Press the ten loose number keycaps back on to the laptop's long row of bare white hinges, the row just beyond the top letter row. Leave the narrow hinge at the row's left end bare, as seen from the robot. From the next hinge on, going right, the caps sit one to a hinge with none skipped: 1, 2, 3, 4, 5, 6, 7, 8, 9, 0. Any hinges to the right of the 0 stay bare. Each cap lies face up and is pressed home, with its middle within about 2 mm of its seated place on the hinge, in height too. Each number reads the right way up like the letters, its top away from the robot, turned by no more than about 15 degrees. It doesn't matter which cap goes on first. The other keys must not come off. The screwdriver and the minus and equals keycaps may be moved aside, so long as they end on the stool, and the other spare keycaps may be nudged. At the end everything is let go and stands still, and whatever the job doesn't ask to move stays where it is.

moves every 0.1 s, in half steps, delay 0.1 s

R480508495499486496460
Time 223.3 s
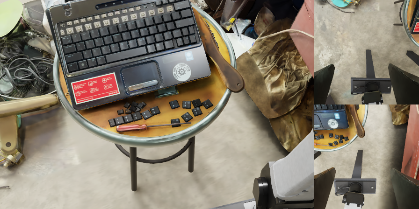C560 R546603361492590542598500520087 L409602332489588546597499525087

R458516490496470493460
R445526486497458488461
R443530486498454486483
R447536487500452485490
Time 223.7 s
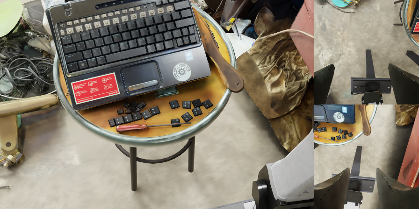C560 R539608360488592536594499535036 L409602332489588546597499525087

R451534486502452485500
R453536486502452485500
R453536486503452487500
R453538487503452487500
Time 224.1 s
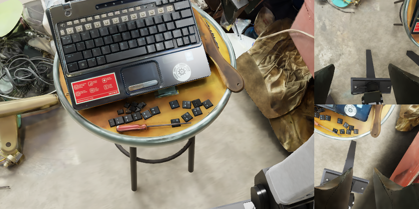C560 R530616357485595529582495558031 L409602332489588546597499525087

R455538487503450487500
R456540489503450487500
R456542489503450487500
R456544491501450487500
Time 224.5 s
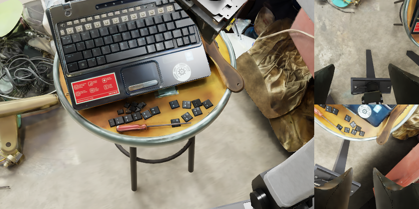C560 R522625355484596523564492577031 L409602332489588546597499525087

R454548491500450485500
R455552493498450486500
R457558493498450484500
R459558494498450486500
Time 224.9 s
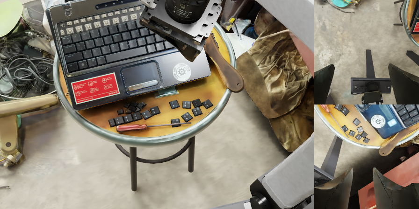C560 R514633352485597517541490591031 L409602332489588546597499525087

R459558494498448486500
R459558494496448486500
R459560494496448485500
R462562496496448486500
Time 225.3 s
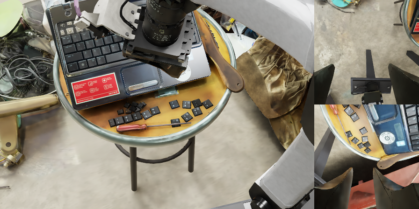C560 R507644351488599510513492599031 L409602332489588546597499525087

R464564495498448486500
R470562495498450486500
R474556496497452488500
R481544499497462490500
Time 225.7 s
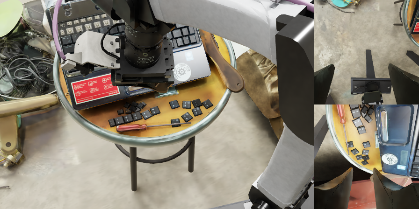C560 R502653350492600505491494599031 L409602332489588546597499525087

R484536502498466492500
R486532504500470494500
R488530503500474494500
R492526500500478494500
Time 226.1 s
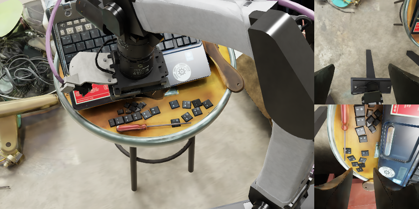C560 R500659350495600503476496597031 L409602332489588546597499525087

R492524502501480496500
R492518502499484496500
R494518502499488498500
R492520502501492498500
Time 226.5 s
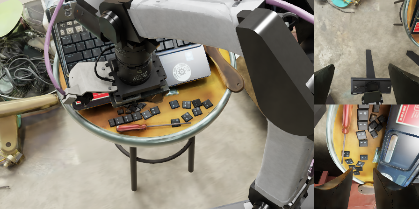C560 R499662350497600502468498595031 L409602332489588546597499525087

R492518502502494499500
R494514502
R496510501
R496506501
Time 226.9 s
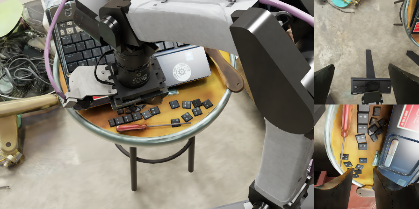C560 R499664350497600502467497594031 L409602332489588546597499525087

R496506501
R496506501
R496506501
R498504501
hold
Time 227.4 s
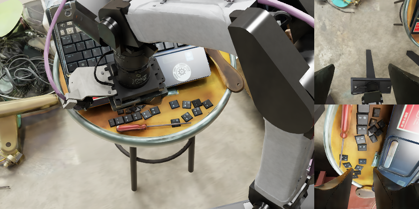C560 R499665350497600502466497594031 L409602332489588546597499525087

hold
hold
R499504496
R498506494
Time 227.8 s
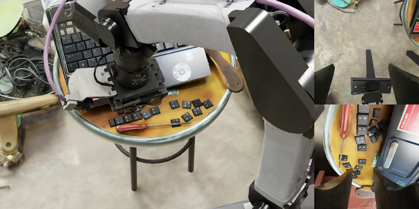C560 R499665350497600502465497594031 L409602332489588546597499525087

R498518492
R498528494
R502532493
R504528493
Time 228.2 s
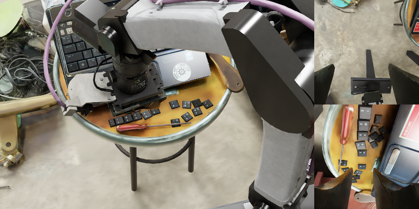C560 R498668349497600503464496593031 L409602332489588546597499525087

R503518495
R500514500
R497512505
R498514507
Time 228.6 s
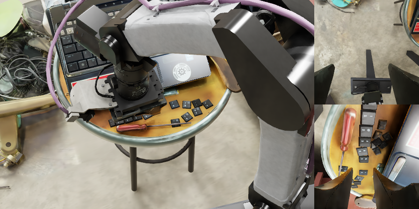C560 R498672349497600502464497593031 L409602332489588546597499525087

R500510506
R500506506
R500504508
R500502508
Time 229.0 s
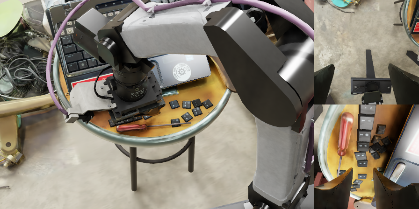C560 R498674349498600502464497593031 L409602332489588546597499525087

R500500508
R500496506
R500496506
R500496506
R500496506
R500496506
R500496506
R499496504
R497496505
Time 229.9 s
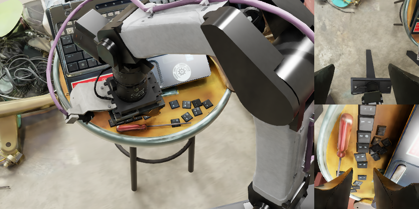C560 R498674349498600502464498593031 L409602332489588546597499525087

R497496505
R497496505
R497496503
R497496503
R497496503
R497496503
R497496503
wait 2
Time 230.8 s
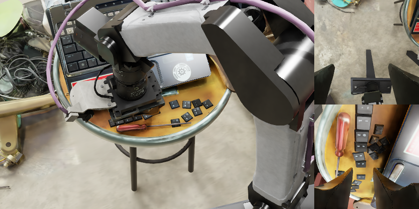C560 R497674350497600502464497593031 L409602332489588546597499525087

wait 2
R503508497497502497500
R505516495495502495500
R507522494494502493500
R509518494494500493500
R509516494495500495500
